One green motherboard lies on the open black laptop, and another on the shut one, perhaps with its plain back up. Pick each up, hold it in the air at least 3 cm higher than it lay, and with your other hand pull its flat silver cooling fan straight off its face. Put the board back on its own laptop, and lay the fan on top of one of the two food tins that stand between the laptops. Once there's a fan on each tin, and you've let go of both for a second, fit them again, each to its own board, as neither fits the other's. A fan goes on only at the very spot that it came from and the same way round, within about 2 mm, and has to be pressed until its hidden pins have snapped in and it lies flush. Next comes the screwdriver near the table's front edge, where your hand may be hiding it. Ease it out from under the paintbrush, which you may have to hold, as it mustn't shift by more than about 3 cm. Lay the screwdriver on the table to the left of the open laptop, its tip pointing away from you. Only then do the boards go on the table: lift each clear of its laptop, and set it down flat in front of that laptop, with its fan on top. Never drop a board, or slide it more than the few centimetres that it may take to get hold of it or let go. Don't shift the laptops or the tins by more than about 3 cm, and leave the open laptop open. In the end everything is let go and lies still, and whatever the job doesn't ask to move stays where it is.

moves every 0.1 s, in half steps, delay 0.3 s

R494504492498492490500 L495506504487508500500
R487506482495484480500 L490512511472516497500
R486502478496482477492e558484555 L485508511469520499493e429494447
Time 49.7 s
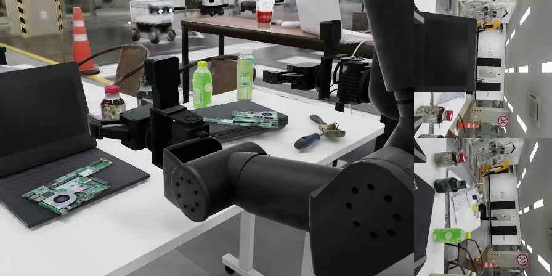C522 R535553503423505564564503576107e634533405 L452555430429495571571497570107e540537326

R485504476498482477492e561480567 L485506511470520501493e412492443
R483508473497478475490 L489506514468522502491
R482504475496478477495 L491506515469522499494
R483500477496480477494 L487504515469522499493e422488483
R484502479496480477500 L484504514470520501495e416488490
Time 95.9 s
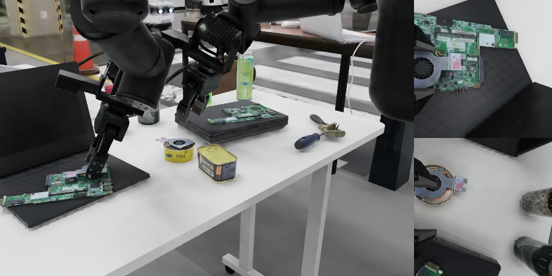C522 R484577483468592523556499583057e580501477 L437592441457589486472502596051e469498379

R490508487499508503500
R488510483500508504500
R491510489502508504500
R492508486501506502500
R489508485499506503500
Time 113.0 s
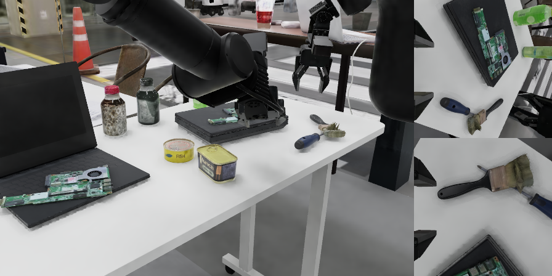C522 R573576540497599511401496511059e628474491 L531575469524562575597488480061e466491380

R514516492 L555516528509530505500
L541510523506522504500
L526516519503514503492
L519520518503512503492e521528503
L516520517503512503494e519532498
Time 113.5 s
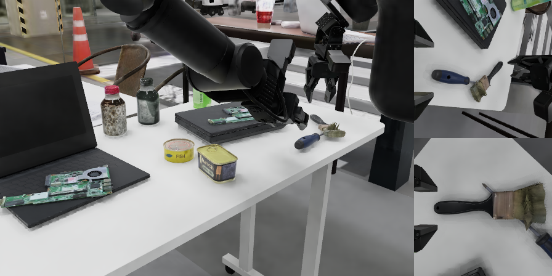C522 R579583540499598517400500496045e630475490 L547578475544559568586495449061e474495387

L512514517503508501500
L509510516503506501500
L510508513503506501500
L509508511503506501500e513522494
L509510509503506501500e511526491
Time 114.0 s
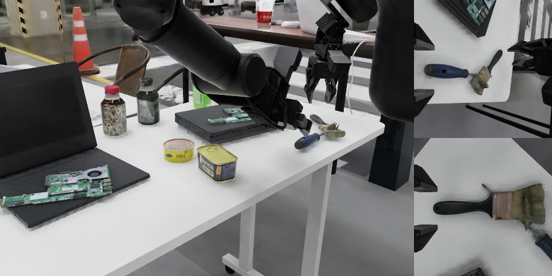C522 R579583539499599517400500496045e630475490 L551583478548558565581498442054e478499389

L508508512502504499500
L504506509
L503500507
L502498504
L502496504
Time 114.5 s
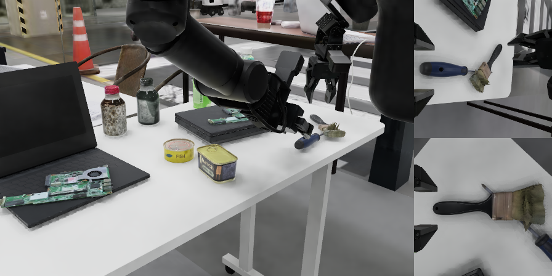C522 R580583539499599517400500496045e630475490 L553585480552558563578499437054e481503389

L502496504
L502496504
hold
hold
hold
hold
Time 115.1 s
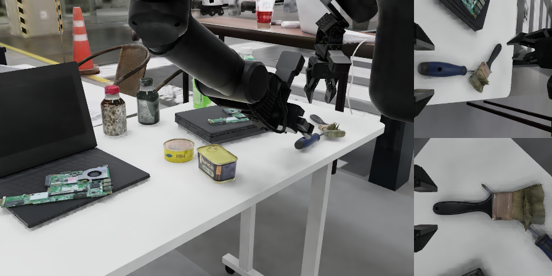C522 R580583539499599517400500496045e629475490 L553585480552558563578499437054e482504390

R500522504 L510518513504502505500
R499540507500496500500 L518532525508506507500
R502540505 L521534517505506506500
R501532502 L515530513503502507500
R501528502 L512526512502502505500e530534493
R500524500500498500500 L514522511502504504500e527536488
R503520501 L509518509501500502500
R501516502 L508514507
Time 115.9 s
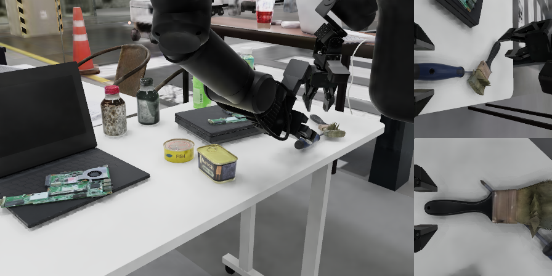C522 R579591541499598517400500494045e625479491 L557591485551557565575508434054e489507392

R501512502 L507510506
R500510500 L504512505
R500512500 L507512506
R500514500 L507514506
R500510500 L505510502
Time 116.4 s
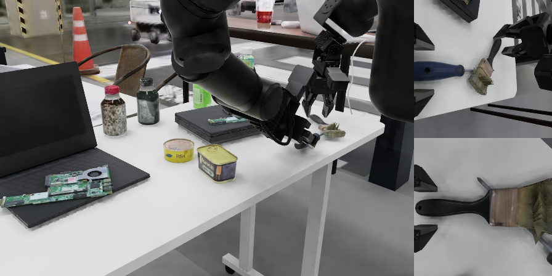C522 R579595541498598517400500493045e622481491 L559594488550557565574510433054e494514390

R500504500500500500462 L504506498
R498500501500500500462
R499500503500500500473
R501500502500500500482
R500500500500500500482
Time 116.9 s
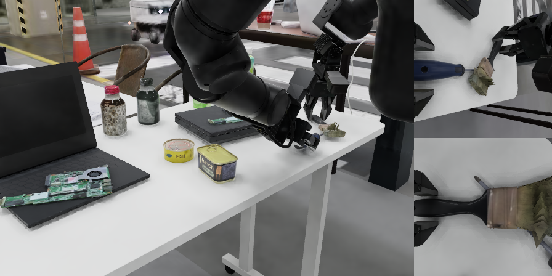C522 R579597541498598517400500493026e621482491 L560596489550557565574510434054e498519387

R499500498500500500482
L500500500501500502460
L500500500501500502460
L500500500500500500466
L500500500500500500480
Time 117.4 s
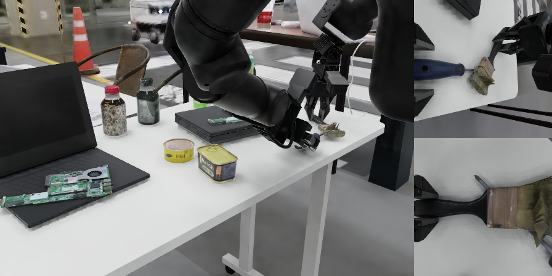C522 R579597541498598517400500493026e621483491 L560596488550557565574510434048e499519387

L500500500500500500479
L500500500500500500479
hold
hold
hold
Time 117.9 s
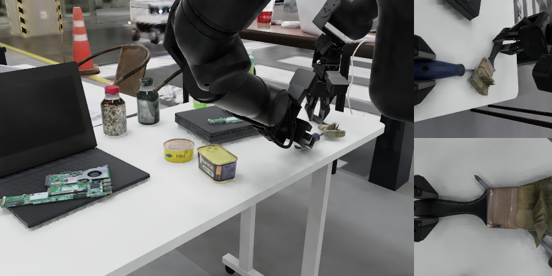C522 R579597541498598517400500493026e621482491 L560596489550557565574510434030e498519386

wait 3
L486500484
L473500470
L464500464
L465498463
L465498463
L465498463e467506458
L465498463e470506454
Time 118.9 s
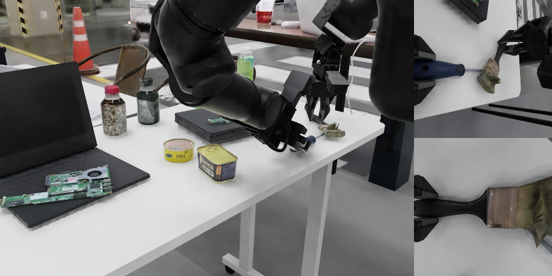C522 R579597541498598517400500493026e621482491 L555596483550557565574510434030e492519382

L468498464
L468498464
L467498462
L469478466
L471456469
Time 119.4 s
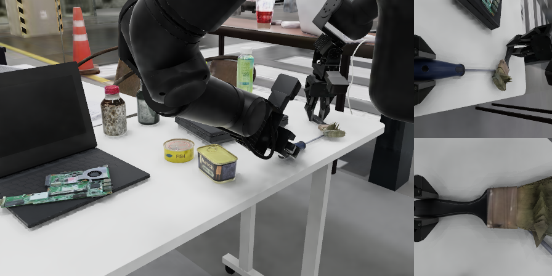C522 R579597541498598517400500493026e621482491 L546596474550558565574510434030e484519372

L478424481
L483406486
L492432497e474480481
L496472502e493498490
hold
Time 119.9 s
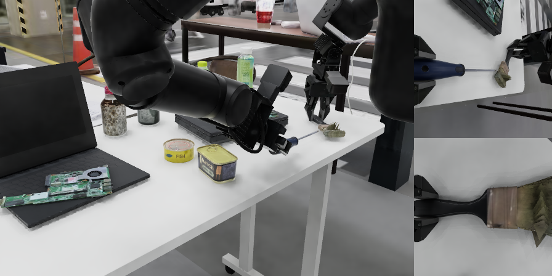C522 R579597541498598517400500493026e621482491 L540587465550558564574509434030e474515364

hold
hold
hold
R500500500500500500519 L474490487502492499490
R500500500500500500519 L447482476502482499490
R500500500500500500516 L432480467500476500490
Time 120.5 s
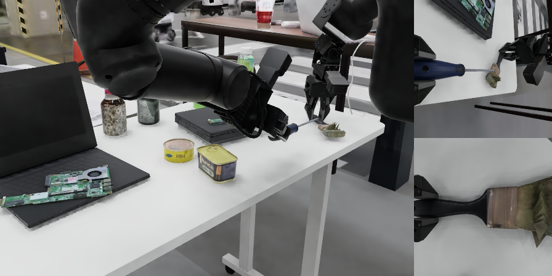C522 R579597541498598517400500493026e621482491 L539581465550558565574510434030e471512361

R500500500500500500505 L461486478500486500490
L463488477500486500490
L449488471499482498490
L435488464499478498490
L459492477500486500490
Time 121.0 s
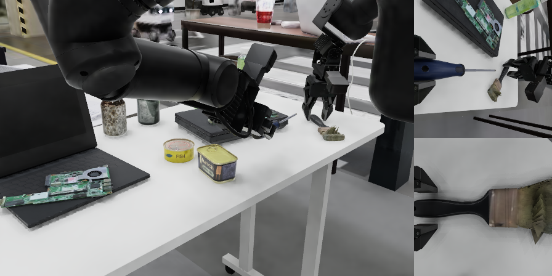C522 R579597541498598517400500493043e621482491 L527577460540557572583511446030e466509351

R500470500500502500500 L462494475500488500490
R497440499500506500500 L448494469500484500490
R491422504499508503500 L434496462500480500490e498490437
R490448502 L461498476500486500490e501498460
R476464496499512503500 L462500474499486498490
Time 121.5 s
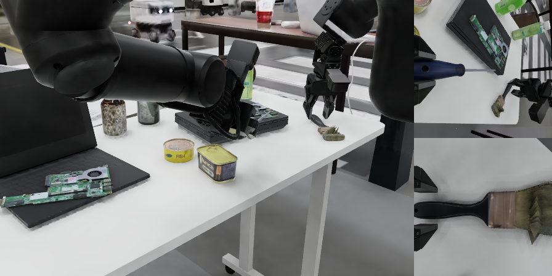C522 R580594540500599517400501494043e623481491 L515575453530557577590510457030e464507341

R464470484497520503500 L450496468499484498490
R450466481498522505500 L433498460500480500490
R468478488499514503500 L460498474500488500490
R465488485497514503500 L460500474500488500490
R459492482496522502500 L448496469500482500490
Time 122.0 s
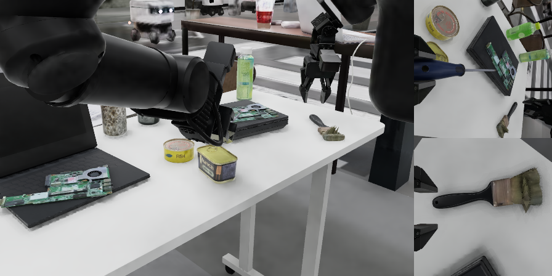C522 R574581539501599516400499509043e627476491 L500574444517557581596510473030e463503329

R444492475496524502500 L433500460498478501490
R460496481496512502500 L460498474500488500490
R463496482497512503500 L460500474500488500490
R460496481496520502500e487516500 L447500467500484500490
R446494474496522502500e480518500 L435502459500480500490
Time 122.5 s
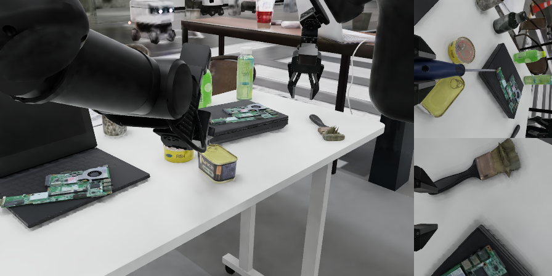C522 R565579535501599514403498524043e625476491 L489574437507557582598510484030e463499321

R461498478497514503500 L458502475500486500490
R461498478497514503505 L457504473500486500490
R458496480496522502505 L446502468500484500490
R444492473497522503500 L432506456498480501490
R460496481497512503500 L457504473500486500490e509494476
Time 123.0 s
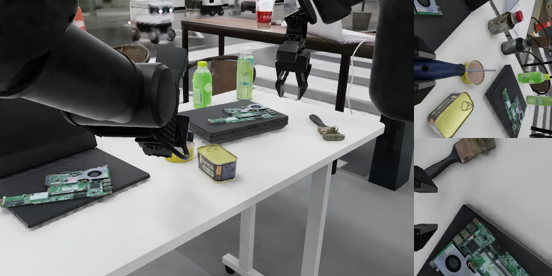C522 R556578531502599512409497541045e621479491 L477573430496556582599510498030e463494314

R463496482496514502500 L457506473500486500490e510496478
R459496482496522502500 L447506467499484498490
R444492475497522503500 L433510456498480501490
R462496480498514501500 L457506473500486500490
R462496480496514502500 L459508473500486500490
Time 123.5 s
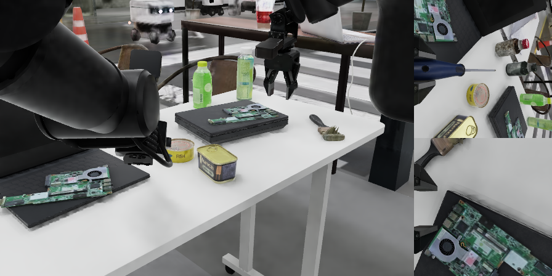C522 R546576527502600509418497558048e615481492 L464574422484557581599510512030e464491309

R455496479496520502500 L446506468500484500490
R445492477497522503500 L432512456498480501490
R463496482497514503500 L456506472498486501490
R464496484496514502500 L459508473500488500490
R459496482496522502500 L447508467500484500490
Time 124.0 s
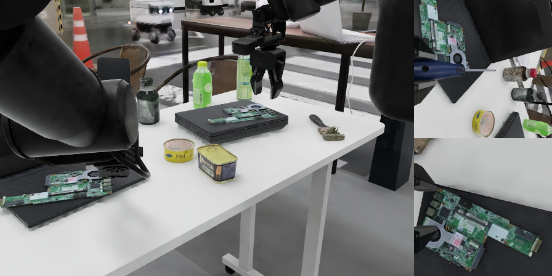C522 R535574522502600506430497571048e606483492 L450576414473557578596510526030e465489305

R442492474497524503500 L433514456498480501490
R461496483499514503500 L457508473500486500490
R461496483498514501505 L457510473500486500490
R459496482496522502505 L447510465500484500490
R444494473495522504500e450522481 L434514457498480501490
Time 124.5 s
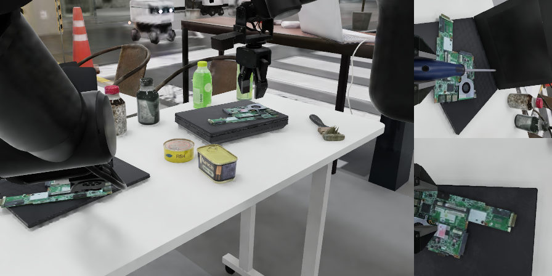C522 R527573519501600504441497581048e598485490 L439578407464557574592510537030e466487304

R463496482497514503500e469518486 L456508472498486501490
R470514483498512501500 L457508473501486502490
R472530487498516501500 L447510467501484502490
R462536480496516502500 L436514457500480500490
R475524485496510502500 L460508474500488500490
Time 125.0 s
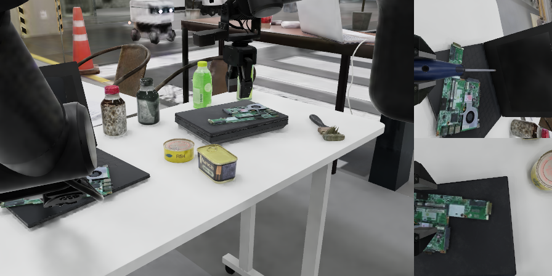C522 R518572515500600502455498589052e589488487 L428580399455557568587510549030e466487303

R489510490 L461512476500488500490
L451518470500484500490
L443522462500482500490
L462516475500488500490
L479524488
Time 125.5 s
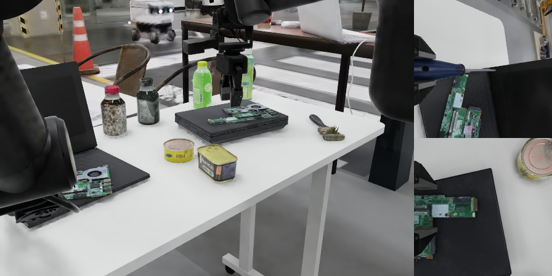C522 R513577513499600501463499593052e582492483 L414583390445557561578510562030e466489304

L489532496
L493536494e512534508
L495530494e511530504
L497526493
L498520495
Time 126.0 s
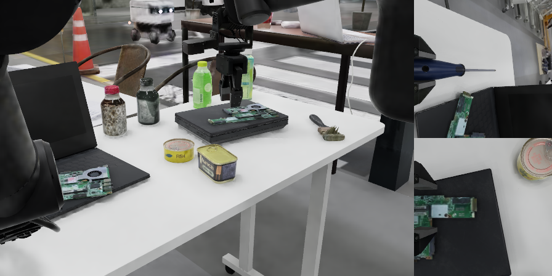C522 R513577512499600500463499593052e582492483 L408589387442557558575510565030e467493306

L497516497500498500490
L497514497
L497514499
L497516497
L497510499
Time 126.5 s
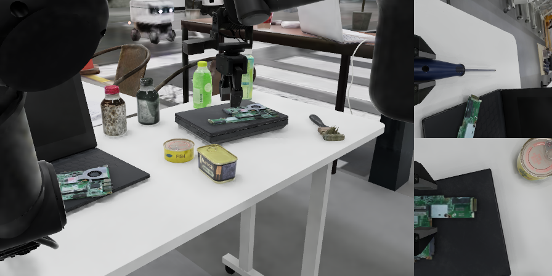C522 R513577512499600500463499593052e582492483 L407594386441557557574510566030e468497307

L500504500
hold
hold
L502502499500500500524
L502502499500500500524
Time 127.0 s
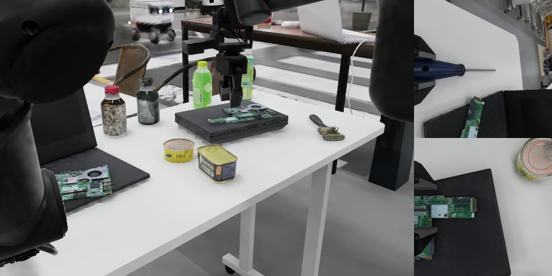C522 R513577512499600500463499593052e582492483 L407596386441557557574510566030e469499308

L502502499500500500520
L500502500500498500506
L499502498
hold
hold
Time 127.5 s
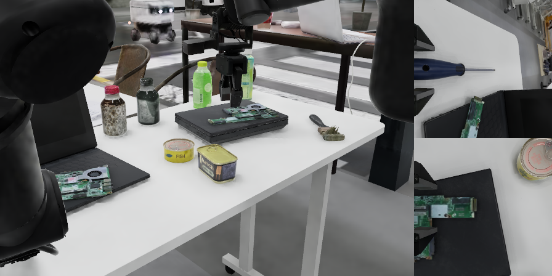C522 R513577512499600500463499593052e582492483 L407596386441557557574510566051e469499308

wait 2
L501456502498492492500
L501410502498484486500
L497406521498480481500
L502438534496476477500
L508464542497474475500
L505474544498474477500
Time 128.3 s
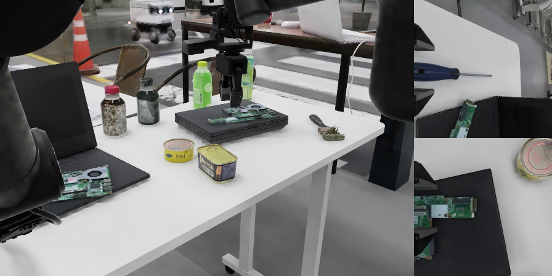C522 R513577512499600500463499593052e582492483 L407586385441564549567505574052e466491305

L505484544498474477500
L506488546499474474500
L503488545497472475500
L500488544498472477500
L503488545498472477500
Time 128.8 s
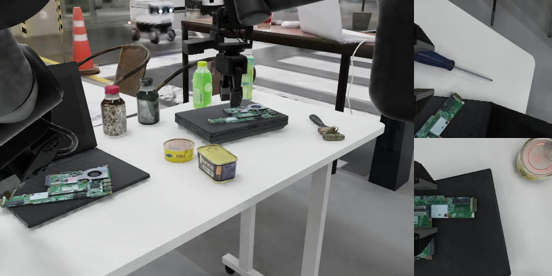C522 R513577512499600500463499593052e582492483 L410582393447578533548496588052e464489308

L503490540497472475500
L503490545497474475500
L501490541497472475500
L504490542498472477500
L503490540498472477500e501530559
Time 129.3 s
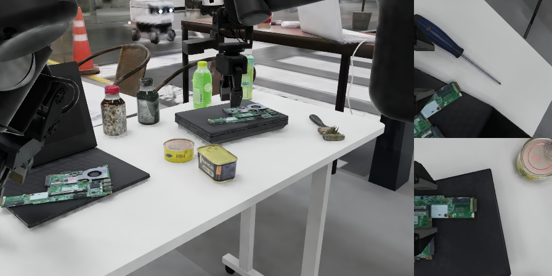C522 R513577512499600500463499593052e582492483 L412581402461591517522491597052e462495319

L504492542497472475500e503528565
L506496541496470473500
L505496540497472475500
L502496539498474477500
L498496525498482486500
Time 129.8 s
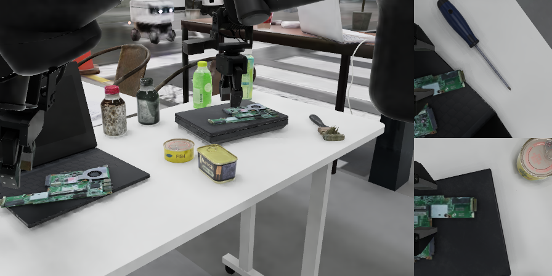C522 R513577512499600500463499593052e582492483 L414581411483598504492494599052e461502335

L499504518499490494500
L499512512499492494500
L502514510499494494500
L500510509500494496500
L502510508500494496500e498492519
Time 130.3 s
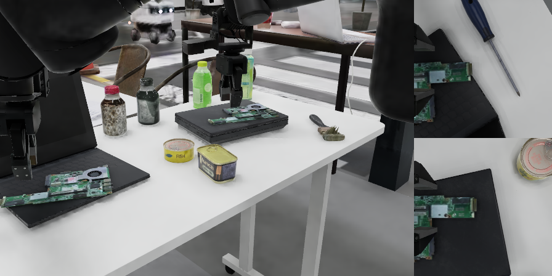C522 R513577512499600500463499593052e582492483 L415582417495600501477498597052e462503346

L502512508500494496500e496490520
L498510505498496496500
L498506505
L500500504
hold
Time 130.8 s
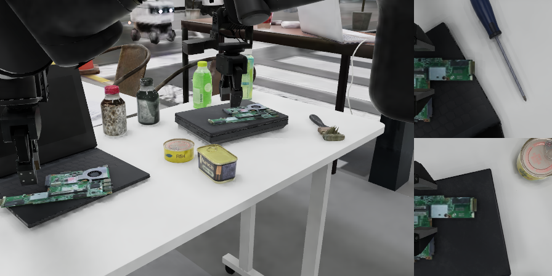C522 R513577512499600500463499593052e582492483 L416585418499600501472499596052e462503351

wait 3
R500520500 L500518500
R500538500 L499536498
R501550497 L501546497
R502548499 L499546498
R502536499499500498500 L500534500
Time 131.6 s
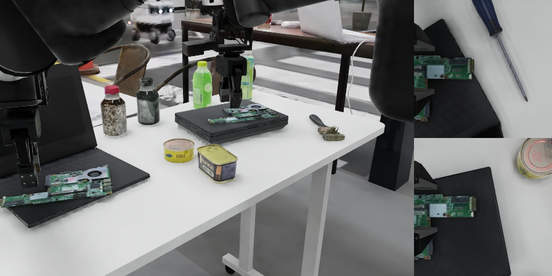C522 R512581513499600500463499593052e581493482 L415589419500600501471499596052e463503354

R502526499 L500524500
R500512500 L500512500
R502506499
R501500502500498500467 L500500500498500501468
R501500502500498500467 L500500500498500501468
